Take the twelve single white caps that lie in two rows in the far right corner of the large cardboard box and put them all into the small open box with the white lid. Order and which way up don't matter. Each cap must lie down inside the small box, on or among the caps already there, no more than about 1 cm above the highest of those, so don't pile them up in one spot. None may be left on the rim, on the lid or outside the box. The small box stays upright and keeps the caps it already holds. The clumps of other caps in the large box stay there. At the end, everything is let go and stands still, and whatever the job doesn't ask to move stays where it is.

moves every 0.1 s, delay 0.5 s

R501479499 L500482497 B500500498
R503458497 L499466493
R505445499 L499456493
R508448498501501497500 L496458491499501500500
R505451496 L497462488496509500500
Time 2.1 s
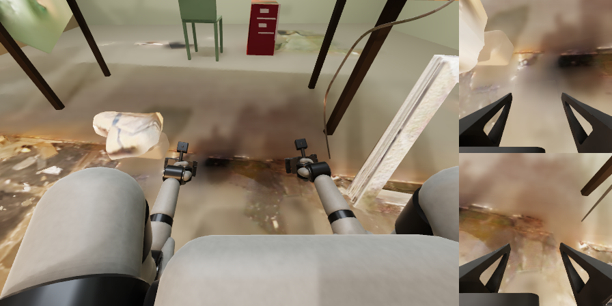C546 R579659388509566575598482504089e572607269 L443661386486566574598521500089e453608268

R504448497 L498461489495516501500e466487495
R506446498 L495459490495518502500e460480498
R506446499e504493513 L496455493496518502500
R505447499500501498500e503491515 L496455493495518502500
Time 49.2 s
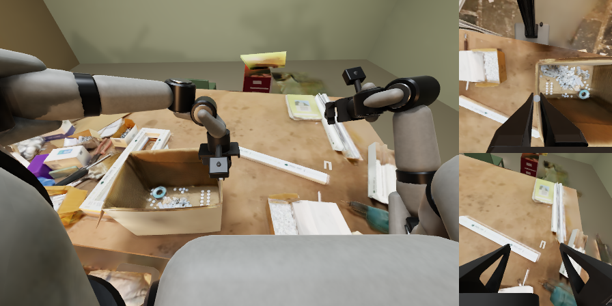C546 R596577377513565575598479501089e598584278 L501598324502596473400500495011e434517291

L535502489502501501500
L534504487502501500500
L532508487502502500500
L532513488502502500500
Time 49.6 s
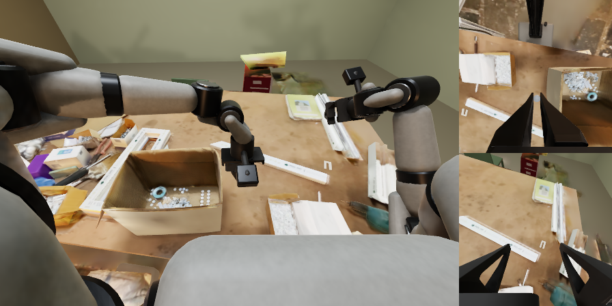C546 R596577377513565575598479501089e598584278 L515598319501597475400500496011e440518296

L531516488
L528520489501501500500
L524525492
L522527490501500501500
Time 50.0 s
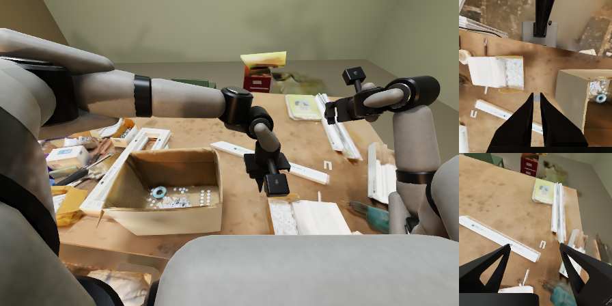C546 R596577377513565575598479501089e598584278 L529599315501598478400500496011e447521301

L519529492
L517531493
L514533494
L512534493
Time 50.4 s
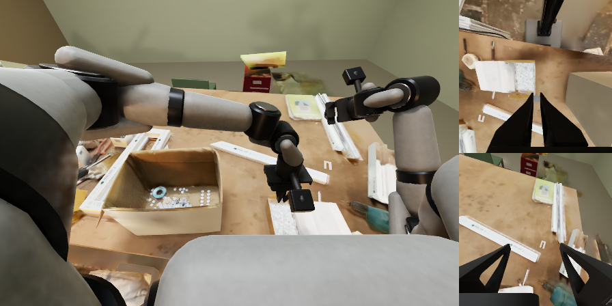C546 R596577377513565575598479501089e598584278 L541608310501598479400500498011e456527306

L511534494
L509535495
L509533495
L508529495
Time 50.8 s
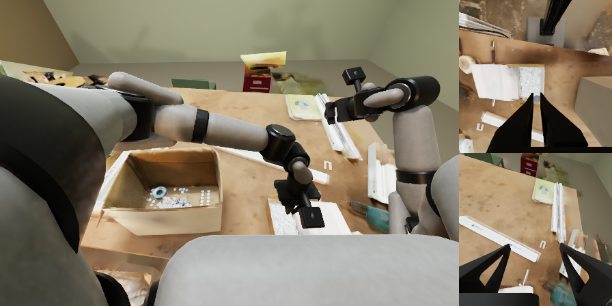C546 R596577377513565575598479501089e598584278 L548620307500598480400499497011e464536309

L506523496
L504515498
L502512499
L501512499
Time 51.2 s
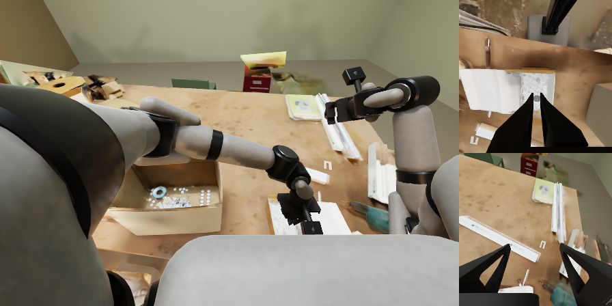C546 R596577377513565575598479501089e598584278 L552634306500598480400499497011e470544309

L500513499
L499509499
L499506499
L499507500
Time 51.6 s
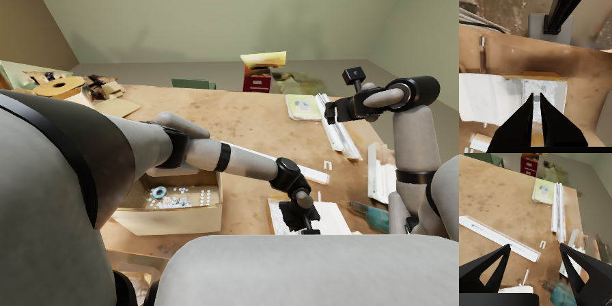C546 R596577377513565575598479501089e598584278 L555641305500598480400500497011e474550309

L498508500
L498508499
L498508499
L498505499501502500514
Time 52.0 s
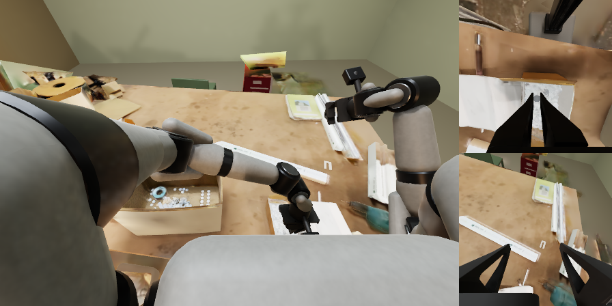C546 R596577377513565575598479501089e598584278 L555645304500598480400500496011e475552308

L498502499501502500511
L498500500501501500507
hold
L498501501
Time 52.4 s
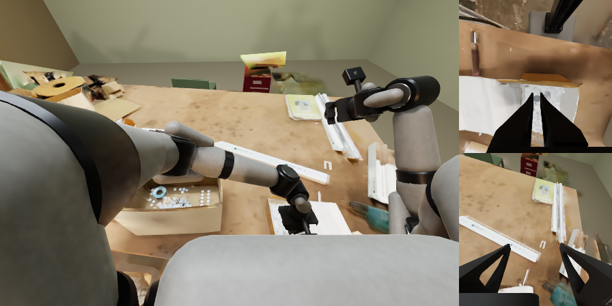C546 R596577377513565575598479501089e598584278 L555648304500598480400500496011e476554308

hold
hold
hold
hold
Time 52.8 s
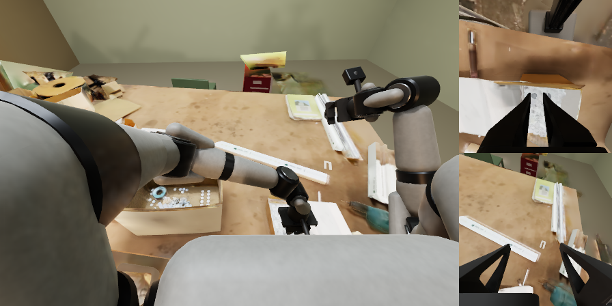C546 R596577377513565575598479501089e598584278 L555648304500598481400500497021e476554308

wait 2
L495482502
L491464503
L487451508
L486447514
L484447513
L484447511
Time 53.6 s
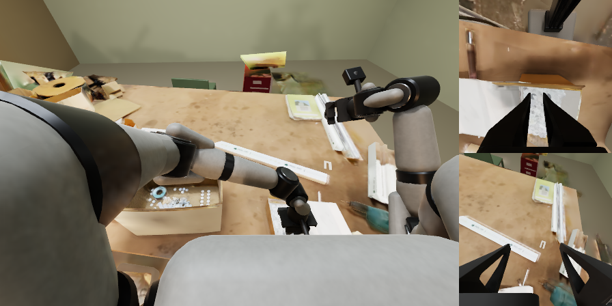C546 R596577377513565575598479501089e598584278 L555647304501598481400500498021e474552308

L479449512
L475450513
L467457516
L463461518
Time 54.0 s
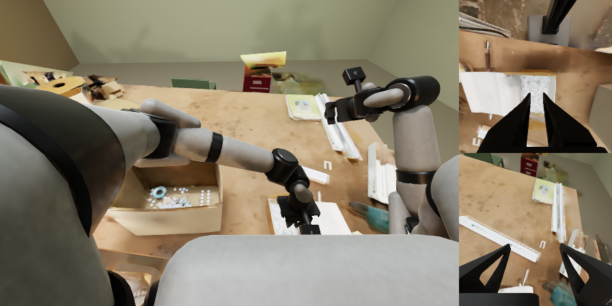C546 R596577377513565575598479501089e598584278 L550627305501598480400501499021e466540309

L462472517
L465480516
L467485513
L467488514
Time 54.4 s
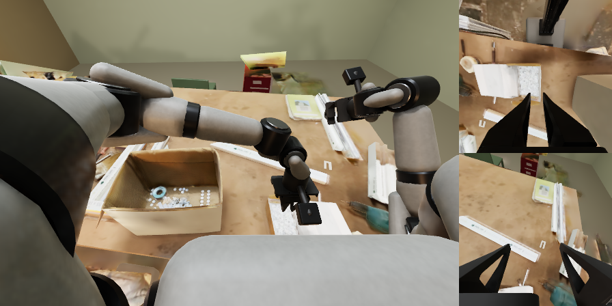C546 R596577377513565575598479501089e598584278 L541608310501598481400501499021e456528306

L466491514
L465494514499498500500
L465495516
L465496517
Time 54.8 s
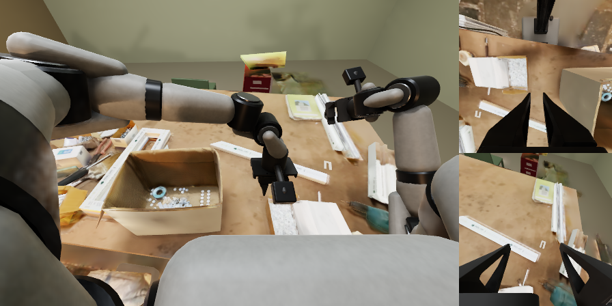C546 R596577377513565575598479501089e598584278 L527600316500598481400500498021e446520300

L466497516
L466498516
L465499516
L466499515
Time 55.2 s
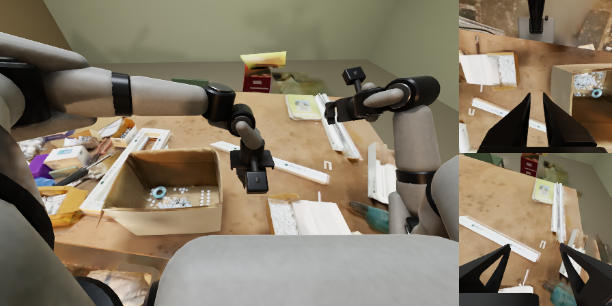C546 R596577377513565575598479501089e598584278 L514598320501598480400500498021e439517295

L467502515
L467506515
L467508514
L471514513
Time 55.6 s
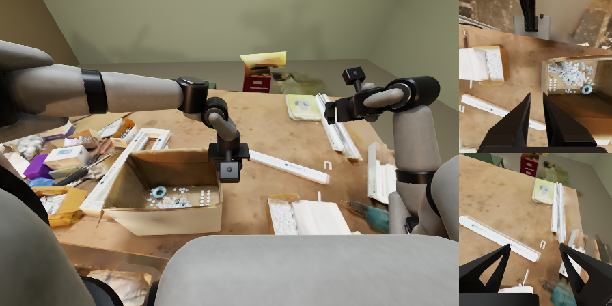C546 R596577377513565575598479501089e598584278 L500598326500598480400500498021e434516290

L474520512
L476523509e494519501
L482527507e495521502
L487532505
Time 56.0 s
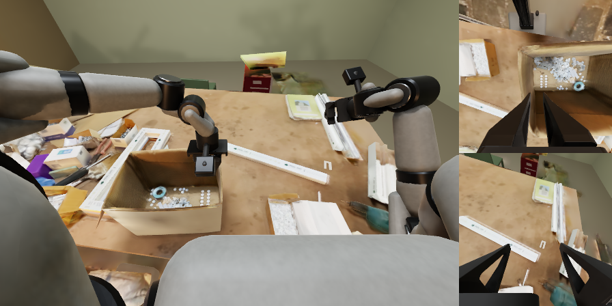C546 R596577377513565575598479501089e598584278 L487600331500598480400500498021e431518288

L491534502499499500500
L498534502
L502534502
L503534501
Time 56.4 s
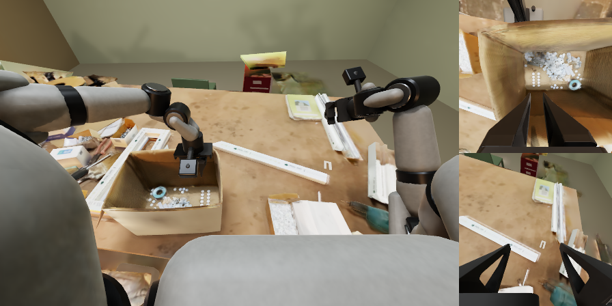C546 R596577377513565575598479501089e598584278 L477609336500598481400500497021e429524288

L503534501
L503535502
L505535501
L505533500
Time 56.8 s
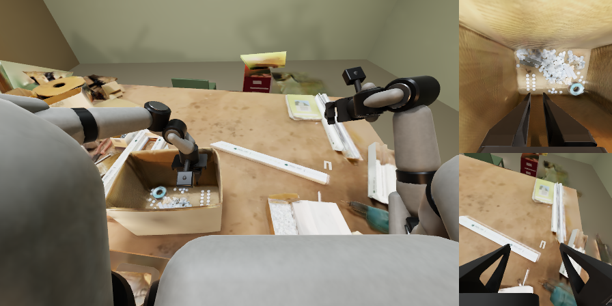C546 R596577377513565575598479501089e598584278 L474624336499598480400499497021e429532290

L504528501
L504522502
L503518502
L503514503
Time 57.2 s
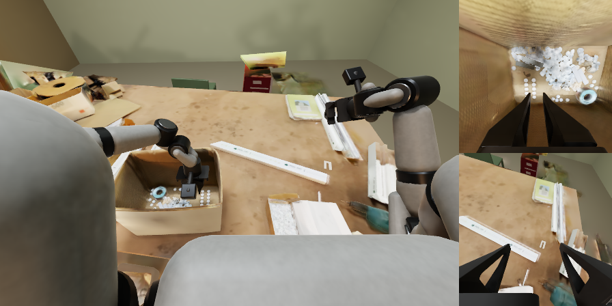C546 R596577377513565575598479501089e598584278 L474639335499598480400499498021e432541292

L502511503
L503508503
L502507503
L502507503
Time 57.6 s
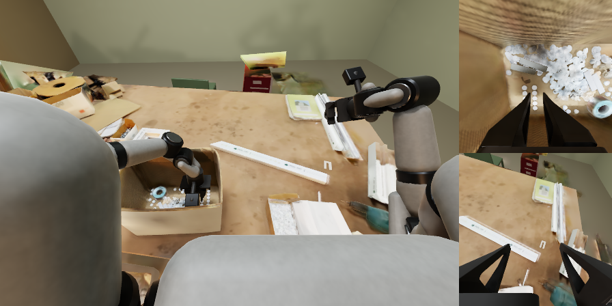C546 R596577377513565575598479501089e598584278 L475649335500598479400499498021e434549293

L501506503
L502506502
L502505503
L501502503
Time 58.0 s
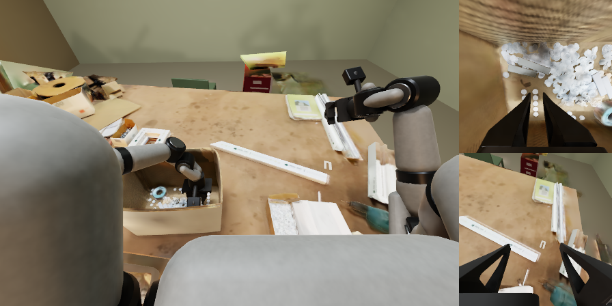C546 R596577377513565575598479501089e598584278 L475653335500598479400499498021e435552294

L501500503
L501499503
L501499503
L501499503
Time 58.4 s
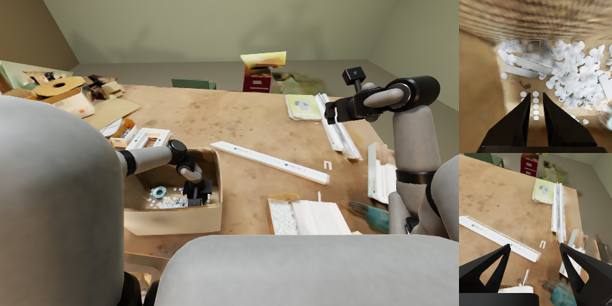C546 R596577377513565575598479501089e598584278 L476656335500598479400499497021e436554294

L501499503
L500499502
hold
hold
L500503501
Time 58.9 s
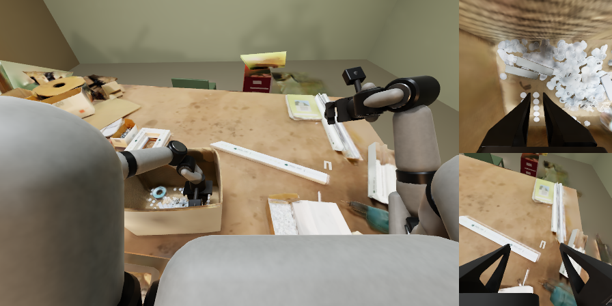C546 R596577377513565575598479501089e598584278 L476656335500598480400499497021e436554294

L500506500
L501507499
L501506500
L501505501
L501506500
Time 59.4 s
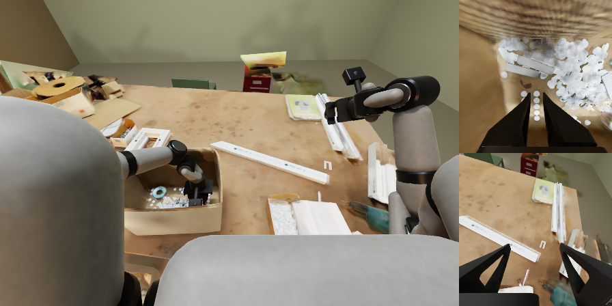C546 R596577377513565575598479501089e598584278 L476656336500598480400499497021e437555294

L501506498
L501503498500500500495
L501500499500500500495
L501500498500500500490
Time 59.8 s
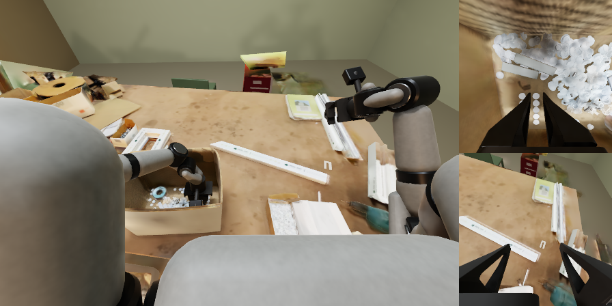C546 R596577377513565575598479501089e598584278 L476659336500598480400499496021e438556295

L501500498500500500491
L500501498499500500492
L501500498499500500494
L502500498500501499495
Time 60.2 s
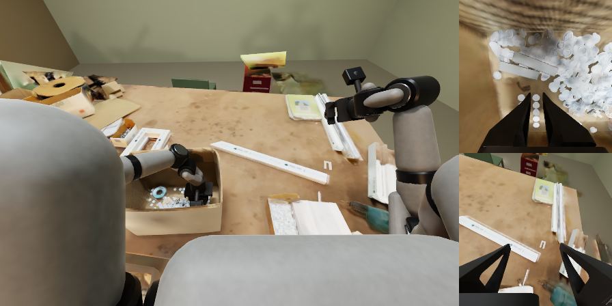C546 R596577377513565575598479501089e598584278 L475660336500598480400499496017e438557295

L502500498500501499495
L501501497499500500505
L501501497
L502500498
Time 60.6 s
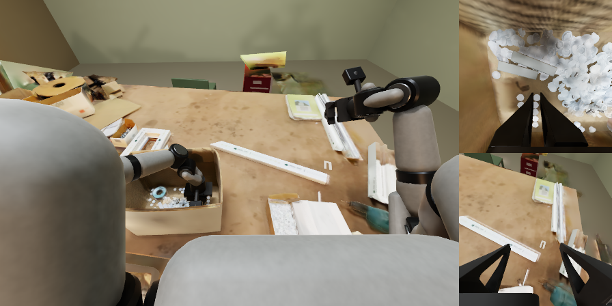C546 R596577377513565575598479501089e598584278 L475660336500598480400499496011e438557295

L503500498
L503500498
L503500498
L503500498
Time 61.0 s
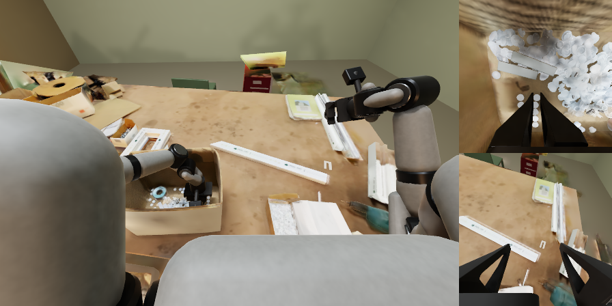C546 R596577377513565575598479501089e598584278 L475660336500598481400499496011e438557294

L503500498
L500482498
L498465499
L493449504
L489444507
L492443504
L493444502
L495443501
L496443501
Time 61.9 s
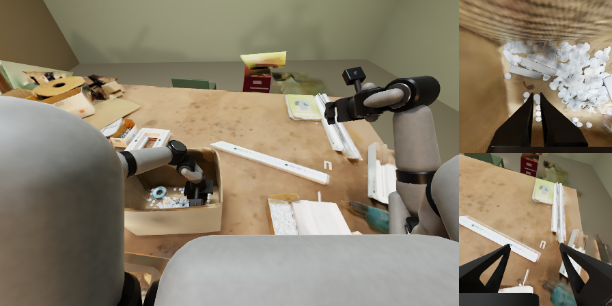C546 R596577377513565575598479501089e598584278 L476650336502598479400501495011e435550294

L502444498
L508446496
L520452492502501501500
L528457490
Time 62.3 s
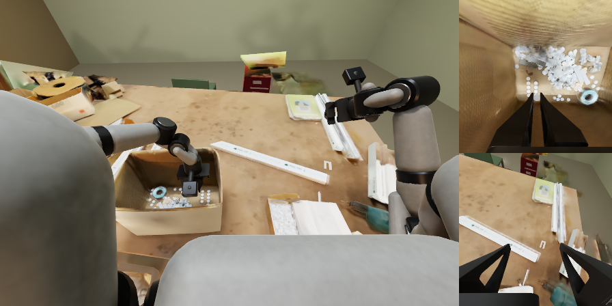C546 R596577377513565575598479501089e598584278 L475628337502598480400501494011e430536291

L532471487
L530482488501501501500
L530488486
L532493485
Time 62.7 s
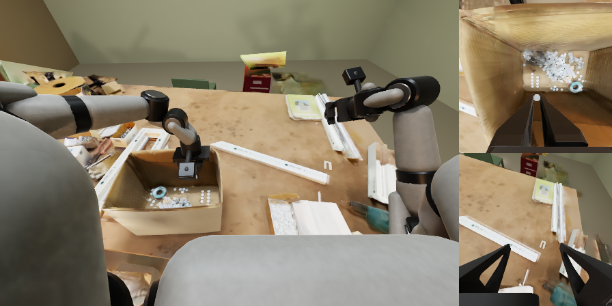C546 R596577377513565575598479501089e598584278 L480607336502598481400501495011e429523288

L534495487501502501500
L534497485
L533498484e508504510
L533498485501501501500e509505510
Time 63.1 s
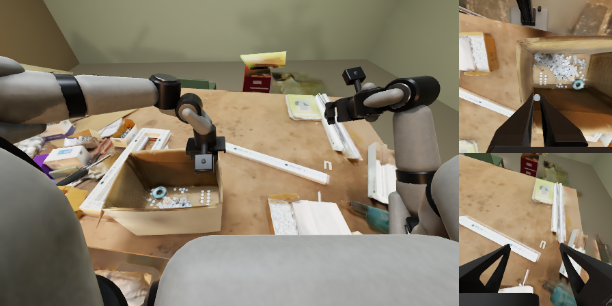C546 R596577377513565575598479501089e598584278 L492599331502598482400501495011e431518288

L534499484
L533501485
L532504485
L532506483500502501500
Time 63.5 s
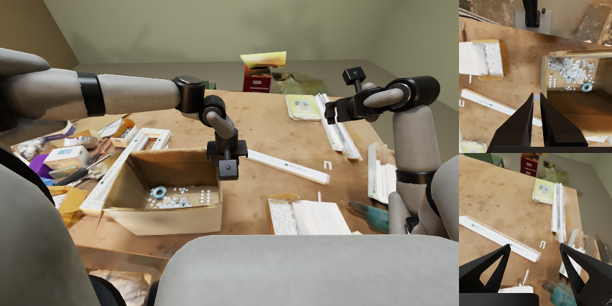C546 R596577377513565575598479501089e598584278 L506598326501599484400500496011e435518292

L531511483
L530516484501502501500
L529517484
L526521486
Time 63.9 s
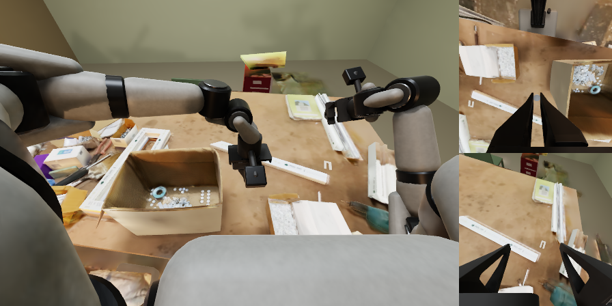C546 R596577377513565575598479501089e598584278 L520598322502599485400501495011e440521297

L523525489
L520528489
L518529490
L515532492
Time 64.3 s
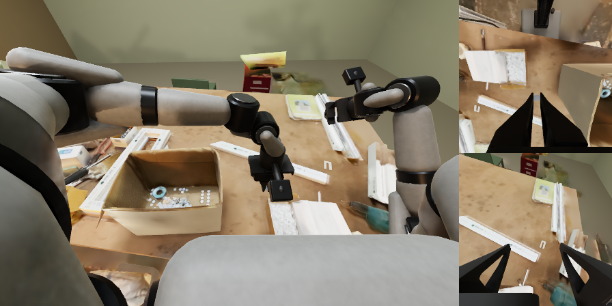C546 R596577377513565575598479501089e598584278 L532603316500599486400500497011e447526302

L512533492
L511533491
L510534492
L509535493
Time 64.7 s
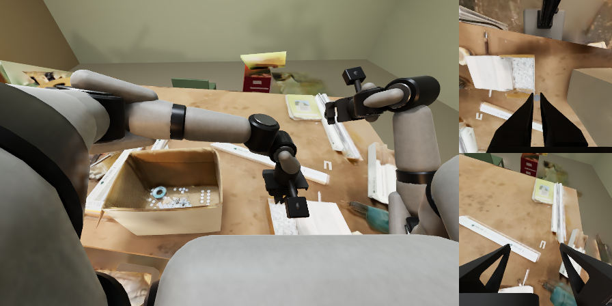C546 R596577377513565575598479501089e598584278 L541614313501599486400500498011e455534306

L508532493
L507527494
L506523495
L503514496
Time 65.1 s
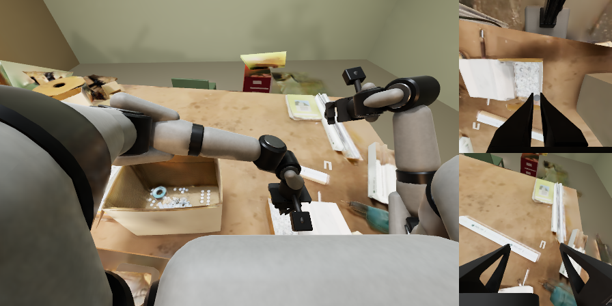C546 R596577377513565575598479501089e598584278 L545628311500599486400500497011e461542308

L502511496
L501512497
L500513497
L500508496
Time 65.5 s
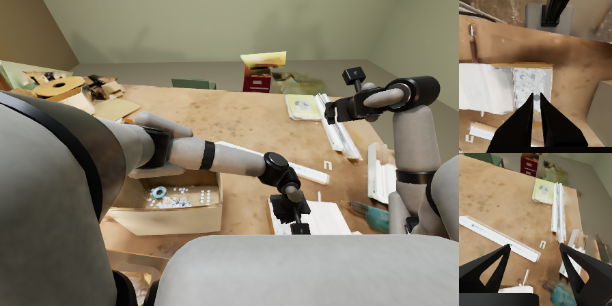C546 R596577377513565575598479501089e598584278 L548639310500599486400500497011e466550308

L500506498
L499507498
L498508497
L498508496
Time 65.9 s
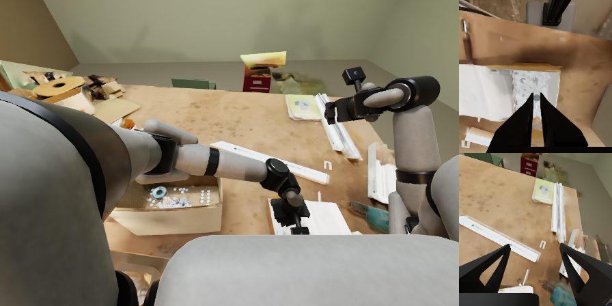C546 R596577377513565575598479501089e598584278 L549644309500599486400500496011e468553307

L498507497
L498505497500501500514
L498502498500501500511
L499501498500501501507
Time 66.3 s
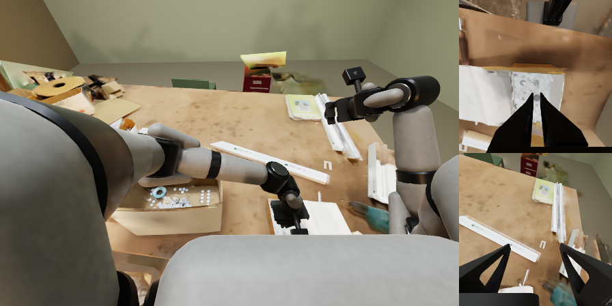C546 R596577377513565575598479501089e598584278 L550646309501599486400500496011e469555307

L498500498
L498500498
L498500497
L498500498
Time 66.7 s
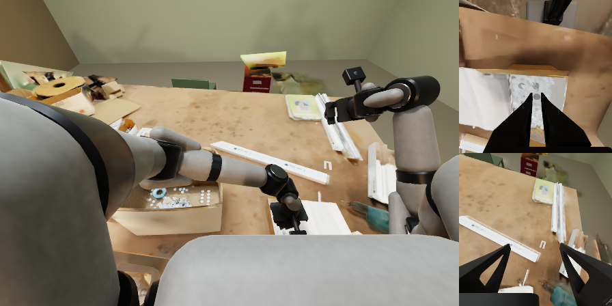C546 R596577377513565575598479501089e598584278 L550648309501599486400500496021e469556307

hold
hold
hold
L496483502
